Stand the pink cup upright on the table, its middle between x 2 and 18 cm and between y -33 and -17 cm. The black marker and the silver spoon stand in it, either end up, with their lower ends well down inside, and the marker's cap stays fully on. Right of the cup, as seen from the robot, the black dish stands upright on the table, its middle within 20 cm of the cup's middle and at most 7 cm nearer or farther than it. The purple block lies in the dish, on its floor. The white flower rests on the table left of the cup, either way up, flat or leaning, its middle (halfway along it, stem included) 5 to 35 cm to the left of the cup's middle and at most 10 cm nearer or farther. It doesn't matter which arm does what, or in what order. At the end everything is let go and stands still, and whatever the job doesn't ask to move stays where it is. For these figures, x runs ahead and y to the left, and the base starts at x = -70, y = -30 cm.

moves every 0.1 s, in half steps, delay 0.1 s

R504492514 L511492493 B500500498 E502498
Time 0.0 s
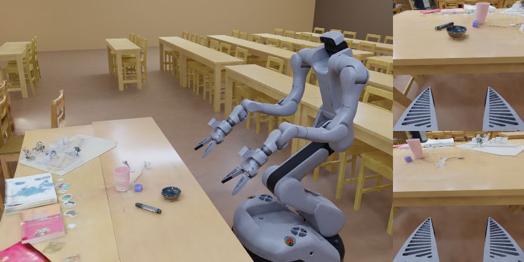C520 R502716745428564473467504594119e644659787 L536718643428565476470501595119e679659676 E500530

R508482526499498502500 L519480487499502502500
R517466552499494502500 L540464475499506502500
R524456569501492503500 L555452465501508504500
R528442589503492505500 L572438452499510504500
R534434597501490504500 L581430451499512504500
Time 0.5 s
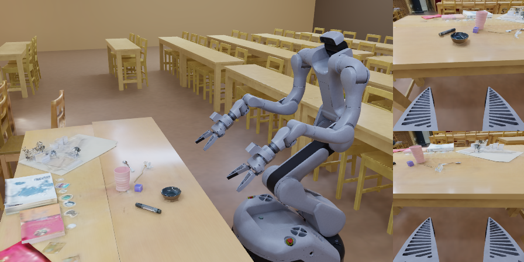C520 R504707756427562469464503593119e646661795 L543709638425563480474500597119e687658672 E500530

R535430604501488504500 L586424448498512506500
R537430605503488505500 L588424449498512506500
R538432603503490505500 L587428453499512504500
R537432600501490504500 L584428454499512504500
R533442586501490503500 L572438460499512504500
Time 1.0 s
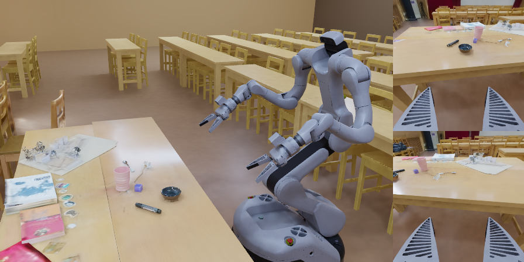C520 R512686785427557462455502589119e651660818 L566687623419558487484499599119e708652660 E500530

R529452573503490503500 L563448468497510503500
R522468549502492501500 L542464480497508501500
R515478532 L528476490
R508488513 L514488496
R506498502 L506496502
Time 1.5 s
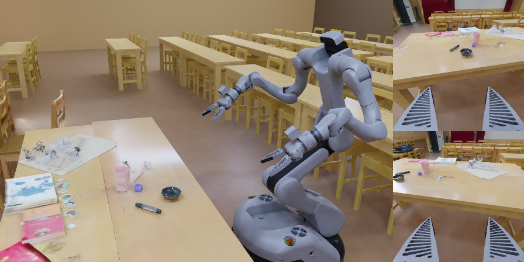C520 R516678797428556460451500587119e653657829 L575678617418556491489500599119e718646656 E500530

R505502497
R503502499
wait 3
B505499499
B510498499
B515497500
B519496500
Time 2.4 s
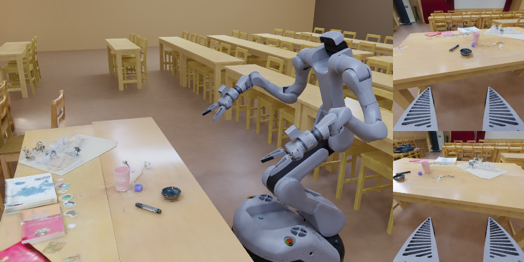C520 R516678797428557459451500587119e652657829 L575678617418557491489500599119e717646655 E500530

B521496500
B522495500
B522495500
B523494500
B523494500
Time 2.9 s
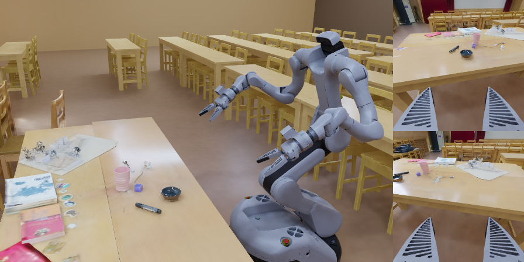C520 R510678796428557459451500587119e646657828 L569678616418557491489500599119e711646654 E500530

B523494500
B523494500
B522494500
B522494500
B522494500
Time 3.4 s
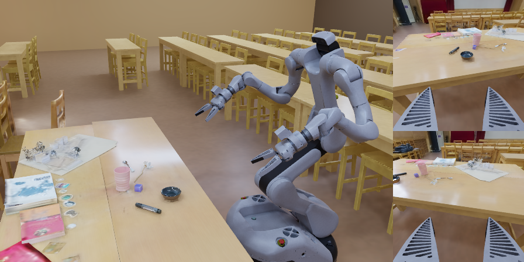C520 R504678795428557459451500587119e640657828 L563678615418557491489500599119e705646653 E500530

B522494500
B522494500
B522494500
B523495500
B523495500
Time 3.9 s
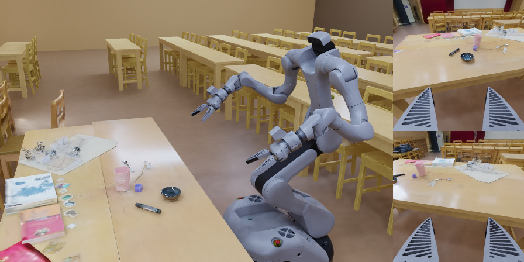C520 R498678794428557459451500587119e634657827 L557678614418557491489500599119e699646652 E500530

B523495500
B523494500
B522494500
B522494500
B522494500
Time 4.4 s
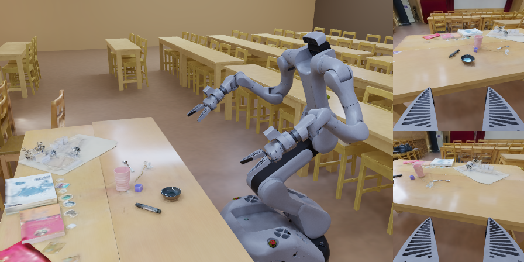C520 R492678793428557459451500587119e628657826 L551678613418557491489500599119e693646651 E500530

B522494500
B522494500
B522494500
B522494500
B522494500
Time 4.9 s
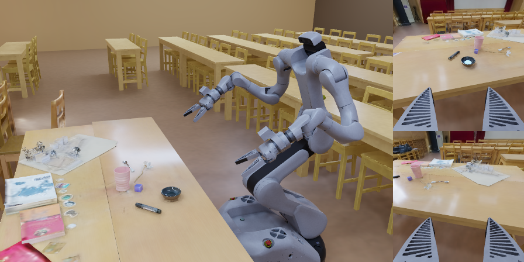C520 R486678792428557459451500587119e622657825 L545678613418557491489500599119e687646651 E500530

B523494500
B523494500
B523494499
B523495500
B522495500
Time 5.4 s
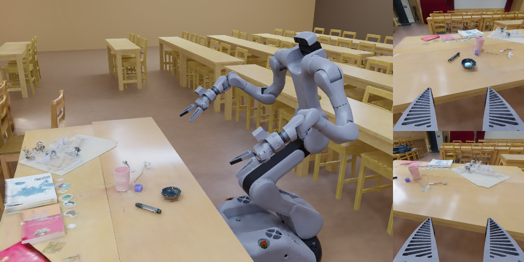C520 R479678791428557459451500587119e615657824 L538678612418557491489500599119e680646650 E500530

B522495500
B522494500
B522494500
B522494500
B523494500
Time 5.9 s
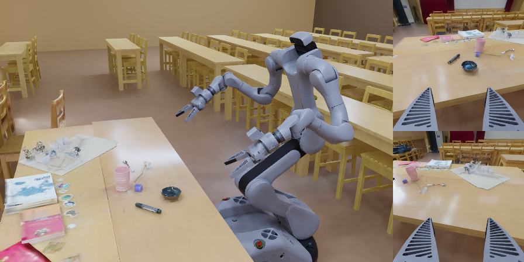C520 R473678790428557459451500587119e609657823 L532678611418557491489500599119e674646649 E500530

B523494500
B523494500
B523494500
B522494500
B522494500
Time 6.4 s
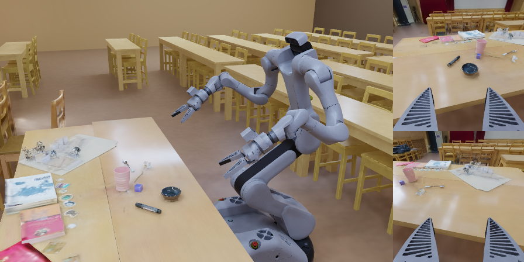C520 R467678790428557459451500587119e603657822 L525678610418557491489500599119e668646648 E500530

B522494500
B522495500
B522495500
B522495500
B522494500
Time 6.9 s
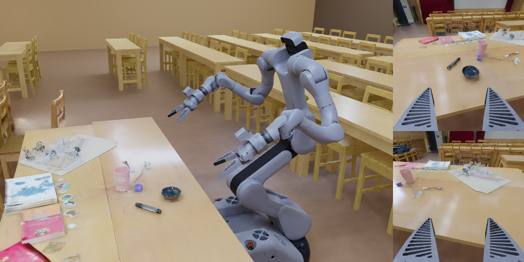C520 R461678789428557459451500587119e597657822 L519678609418557491489500599119e662646647 E500530

B523494500
B523494500
B523494500
B523494500
B522494500
